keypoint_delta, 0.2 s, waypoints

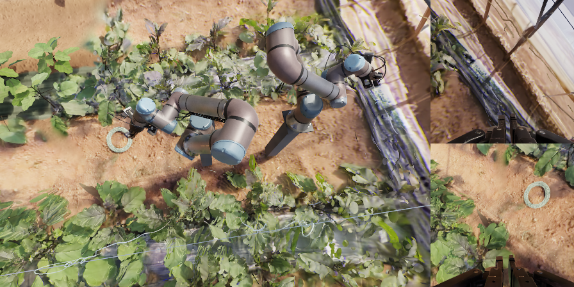R -450 1145 404, -48 86 -16, 55 44 71, 9. L 877 1075 720, 75 64 14, 61 -61 -50, 8. Camera 2102, 0 95 30, 100 0 0

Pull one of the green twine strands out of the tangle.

R497520503507506505502501500 L504519503498506496491510501
